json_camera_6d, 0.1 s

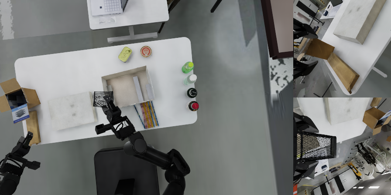R -229 23 1100, -58 -69 43, 25 -66 -71, 76. L -692 223 1163, -12 -65 75, -80 51 31, 60. Camera 1366, 1 -6 -100
{"right": {"position": [-0.229, 0.023, 1.100], "rotation": [-0.771, 0.304, -0.559, 0.255, -0.658, -0.709], "gripper": 0.076}, "left": {"position": [-0.692, 0.223, 1.163], "rotation": [0.587, 0.562, 0.583, -0.801, 0.511, 0.313], "gripper": 0.060}}

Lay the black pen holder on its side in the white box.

{"right": {"position": [-0.221, 0.015, 1.105], "rotation": [-0.751, 0.155, -0.642, 0.386, -0.686, -0.617], "gripper": 0.036}, "left": {"position": [-0.692, 0.223, 1.163], "rotation": [0.586, 0.562, 0.584, -0.801, 0.510, 0.312], "gripper": 0.060}}
